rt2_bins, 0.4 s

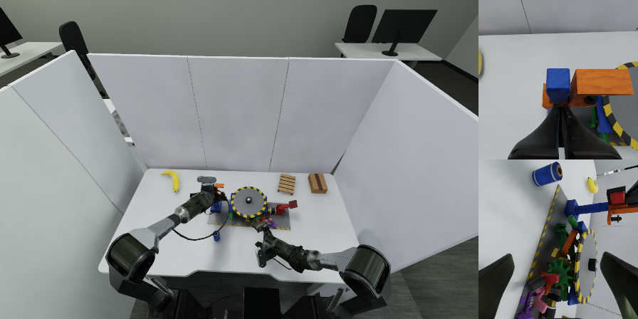R 243 -32 114, 58 64 -50, 46 24 85, 98. L 386 171 185, 64 -1 -77, -3 -100 -1, 3. Camera -95 19 944, 68 4 -73, 5 -100 0

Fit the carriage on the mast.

0 125 146 124 161 161 115 3 115 132 141 135 123 115 249
